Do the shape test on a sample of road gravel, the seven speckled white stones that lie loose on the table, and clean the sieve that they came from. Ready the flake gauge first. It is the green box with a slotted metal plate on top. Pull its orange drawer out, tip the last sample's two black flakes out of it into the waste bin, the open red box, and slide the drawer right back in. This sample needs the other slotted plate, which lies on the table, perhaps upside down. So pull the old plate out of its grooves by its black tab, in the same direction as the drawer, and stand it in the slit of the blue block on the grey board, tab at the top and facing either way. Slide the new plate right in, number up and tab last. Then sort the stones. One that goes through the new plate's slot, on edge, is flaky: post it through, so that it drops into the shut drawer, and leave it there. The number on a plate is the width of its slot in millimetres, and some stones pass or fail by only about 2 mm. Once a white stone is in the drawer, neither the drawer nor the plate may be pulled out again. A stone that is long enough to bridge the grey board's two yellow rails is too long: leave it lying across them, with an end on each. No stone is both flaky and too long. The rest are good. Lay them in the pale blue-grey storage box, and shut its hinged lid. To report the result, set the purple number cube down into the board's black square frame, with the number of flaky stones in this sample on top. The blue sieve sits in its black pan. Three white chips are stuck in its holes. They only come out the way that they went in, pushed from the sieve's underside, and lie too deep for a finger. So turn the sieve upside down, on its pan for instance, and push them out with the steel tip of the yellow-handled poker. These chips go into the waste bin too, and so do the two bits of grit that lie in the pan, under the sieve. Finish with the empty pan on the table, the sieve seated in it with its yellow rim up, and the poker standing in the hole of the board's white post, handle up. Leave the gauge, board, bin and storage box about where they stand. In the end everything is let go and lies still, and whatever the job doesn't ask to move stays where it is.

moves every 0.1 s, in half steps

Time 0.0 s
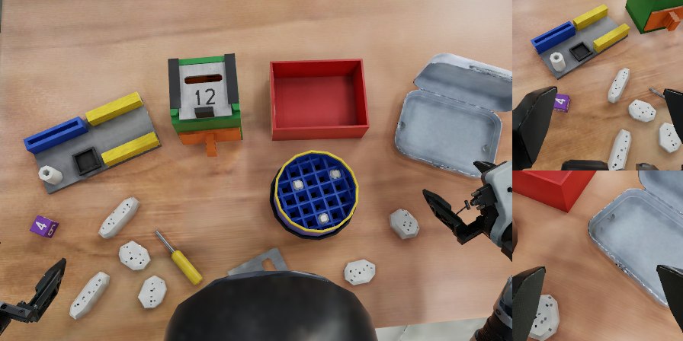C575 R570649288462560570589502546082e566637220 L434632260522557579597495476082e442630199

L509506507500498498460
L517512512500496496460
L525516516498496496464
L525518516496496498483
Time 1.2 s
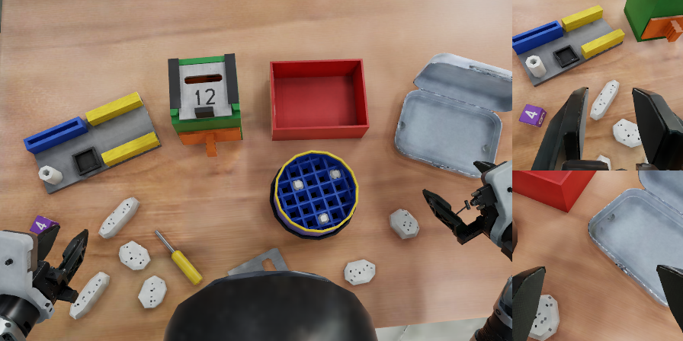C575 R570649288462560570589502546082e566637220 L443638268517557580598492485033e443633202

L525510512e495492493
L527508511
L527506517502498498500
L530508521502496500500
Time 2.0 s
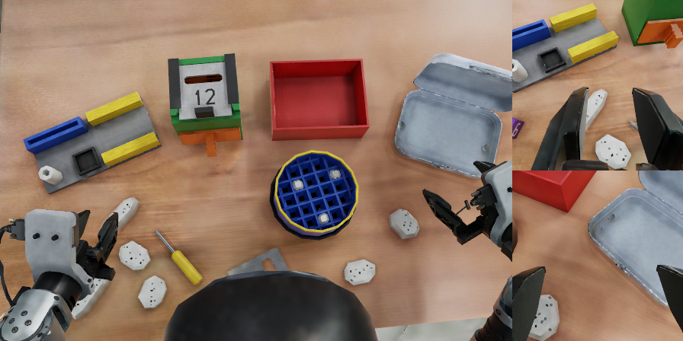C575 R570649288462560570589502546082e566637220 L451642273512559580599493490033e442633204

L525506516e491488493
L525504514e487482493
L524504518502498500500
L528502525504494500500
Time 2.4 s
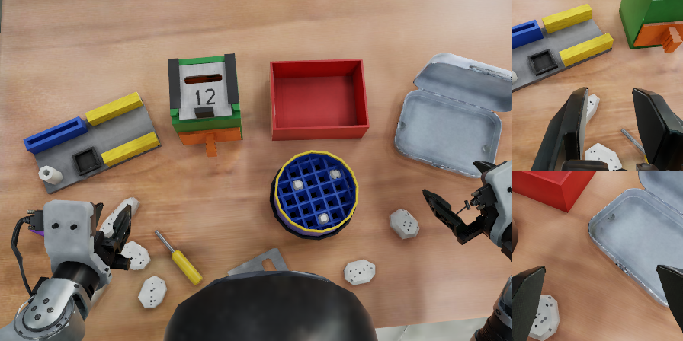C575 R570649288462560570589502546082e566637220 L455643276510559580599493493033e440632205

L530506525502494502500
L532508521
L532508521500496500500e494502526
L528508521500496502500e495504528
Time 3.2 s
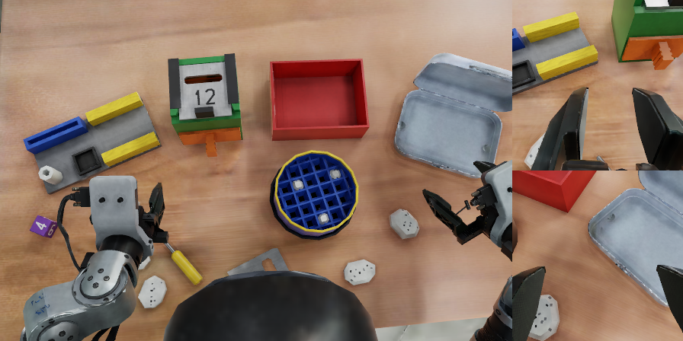C575 R570649288462560570589502546082e566637220 L464646284504559580600495499033e441636216

L528510521
L526510521500494502500
L526508521500494504500
L526510519
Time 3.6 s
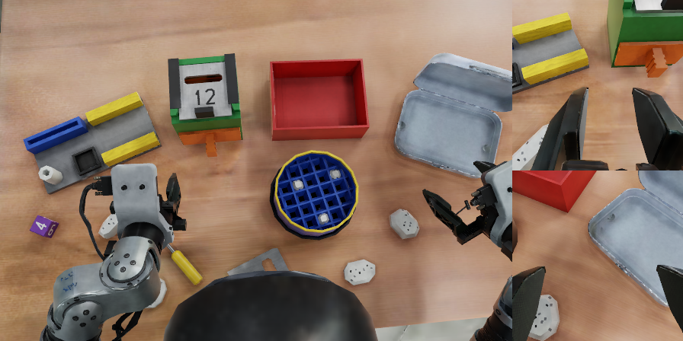C575 R570649288462560570589502546082e566637220 L468648288500560580600497502033e445639222

L528512519500496502500
L528512519
L528508521500496500500
L526508521498496502500
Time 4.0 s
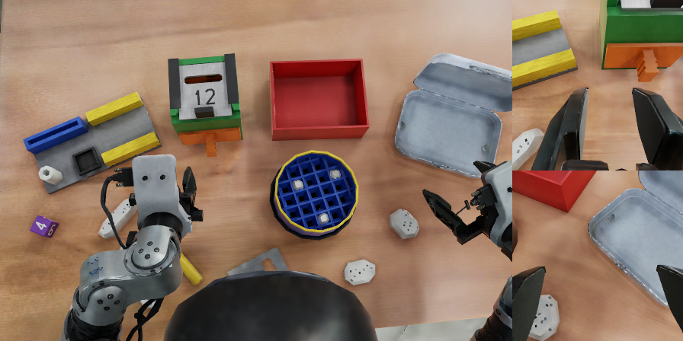C575 R570649288462560570589502546082e566637220 L473650291498561579600497505033e449641226

L526508519
L525508516500496502500
L519504514
L519502514502498500500
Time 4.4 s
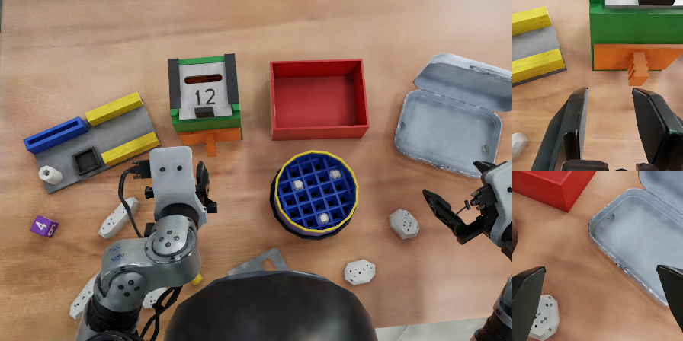C575 R570649288462560570589502546082e566637220 L476652293496563578600498507033e454643230

L519502512
L521502512500498498500
L519500512
L517500512
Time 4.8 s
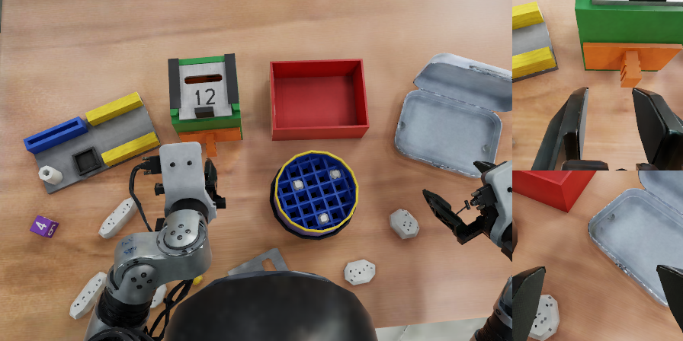C575 R570649288462560570589502546082e566637220 L479654294495564577600498509033e456643231

L517498512
L517498512502500498500
L517496512
L515496509
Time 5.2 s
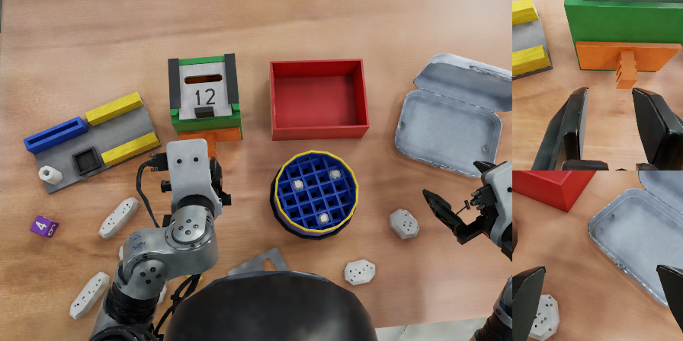C575 R570649288462560570589502546082e566637220 L480655296494565576600498510033e458644232

L513494509502500498500
L515494509
L513494509e522504506
L513494507e522504504
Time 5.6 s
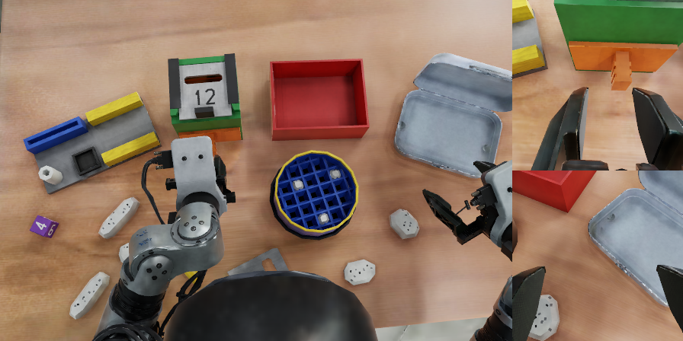C575 R570649288462560570589502546082e566637220 L482656296494565576599497510033e459644233

L511494507
L507494507502500500500
L511494507
L513494507
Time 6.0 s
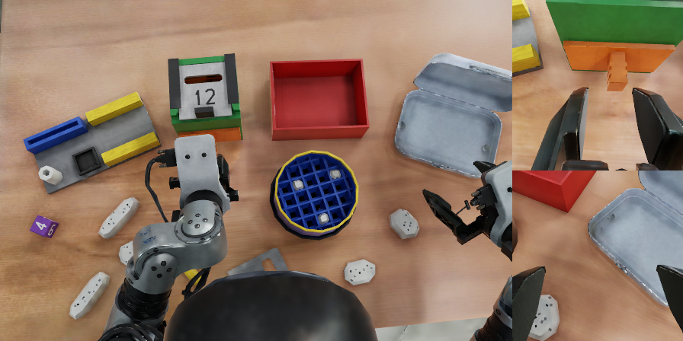C575 R570649288462560570589502546082e566637220 L483657297493566575599498511033e462644233

L513494507
L515494509
L515492509502500498500e524502506
L513492507e524502506
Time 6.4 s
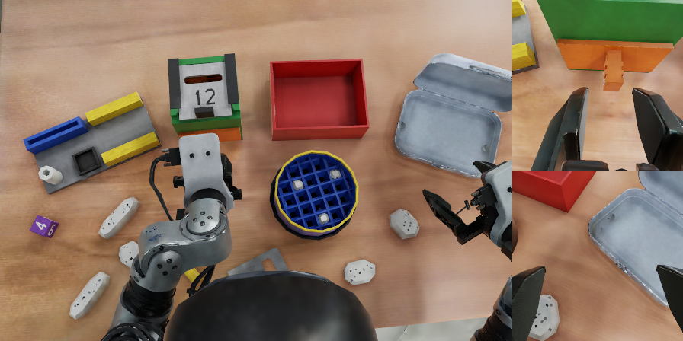C575 R570649288462560570589502546082e566637220 L484658297494566575599497511033e463645233

L507490507
L501490506
L505488507
L506488505
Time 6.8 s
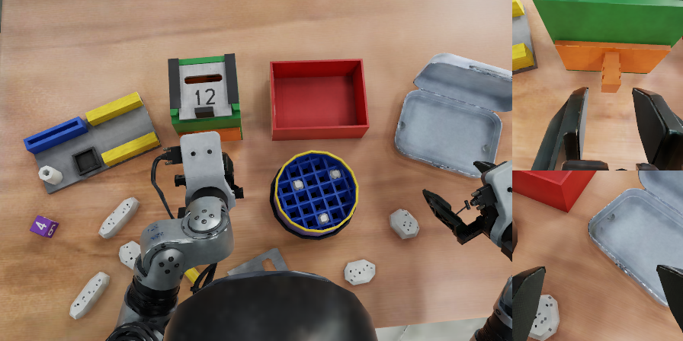C575 R570649288462560570589502546082e566637220 L484657298493566575599498512033e465645234

L506490505
L504494502
L504496500
hold
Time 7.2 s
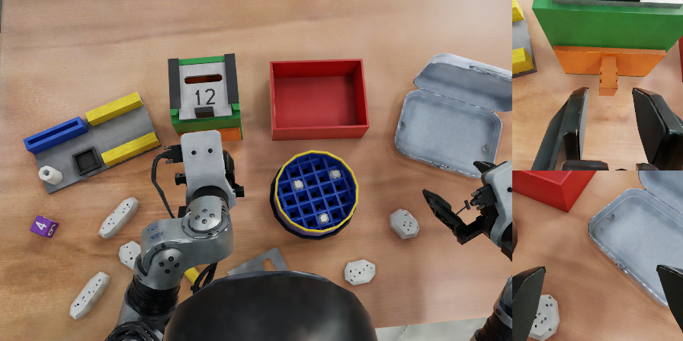C575 R570649288462560570589502546082e566637220 L485656298494565576599497511033e465645234

hold
hold
hold
L497508508
L494514516502500498500
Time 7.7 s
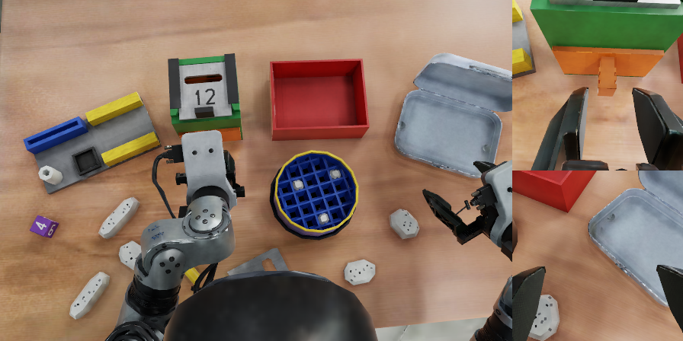C575 R570649288462560570589502546082e566637220 L485657299494565576599497511033e465645234

L494522524
L491522527
L494520524
L494516524
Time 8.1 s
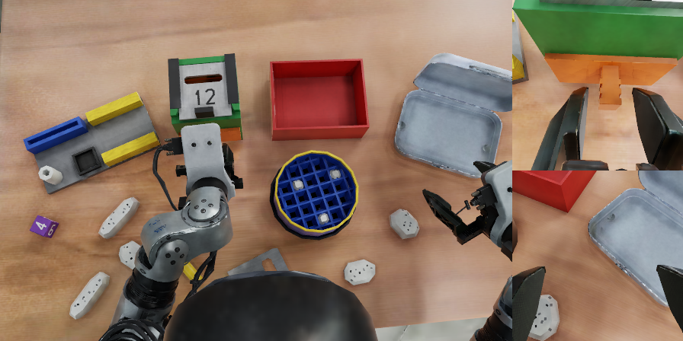C575 R570649288462560570589502546082e566637220 L484660302495565576599496510033e463644235

L496518524
L494512516502498498467
L495506510502498500467
L496500504502500500481
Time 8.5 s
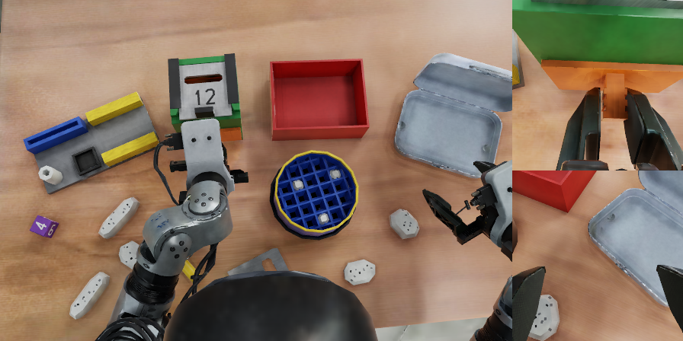C575 R570649288462560570589502546082e566637220 L484662305494564576599496511015e463644235

L498500502500500498486
L500500502500500498486
L498500502500500498486
L499500494
L499500486
L502500474
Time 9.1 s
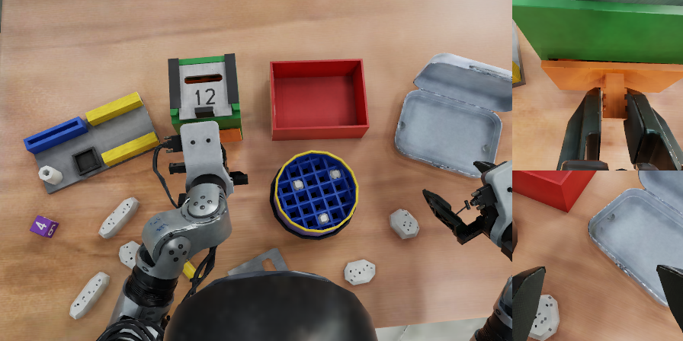C575 R570649288462560570589502546082e566637220 L484662303495564577599496511015e462644234

L503502466
L505502468
L505502470
L505502468
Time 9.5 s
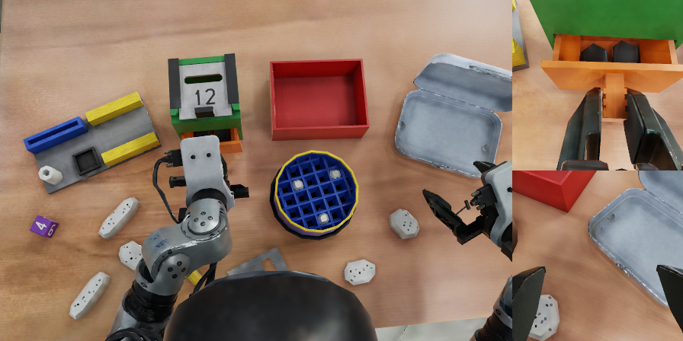C575 R570649288462560570589502546082e566637220 L484662298495564577599495511015e462645230

L505502470
L505502470
L505502468
L503502470
